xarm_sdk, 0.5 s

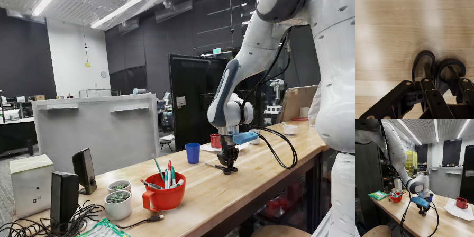R 455 -177 15, 1 0 -100, 2 100 0, 27. Camera -40 539 361, 75 -65 -12, -66 -75 -6
arm.set_servo_cartesian([454.5, -176.7, 14.7, -179.9, 0.3, 178.6])
arm.set_gripper_position(258)

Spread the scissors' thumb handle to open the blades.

arm.set_servo_cartesian([457.0, -177.3, 14.4, -179.9, 0.0, 178.7])
arm.set_gripper_position(346)
